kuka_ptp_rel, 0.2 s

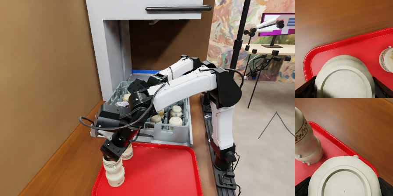R joints 50 138 126 -30 7 4, 421 241 157, 53 50 -68, 69 -73 0, 68. L joints 24 104 86 -47 17 31, 421 377 165, 50 -11 -86, -19 -98 2, 56. Camera 207 764 624, 17 -85 -49, -98 -19 -2

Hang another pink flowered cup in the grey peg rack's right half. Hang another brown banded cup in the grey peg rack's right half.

R: PTP_REL {A1 0.02, A2 -0.41, A3 0.23, A4 -0.44, A5 -0.16, A6 0.19}
R: GRIP(26.7)
L: PTP_REL {A1 0.08, A2 -0.68, A3 0.04, A4 -0.17, A5 0.14, A6 -0.09}
L: GRIP(14.4)
